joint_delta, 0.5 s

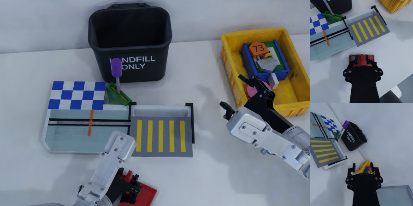R joints 73 72 -96 -110 34 8 -13, 547 -197 184, 86 42 -30, 49 -51 71, 59. L joints -76 41 100 -119 -105 18 55, 427 30 68, 60 -31 -74, -46 -89 0, 28. Camera 203 -19 744, 51 -2 -86, -4 -100 0

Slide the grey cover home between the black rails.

R460511454421360525396501 L503497502506503499497501
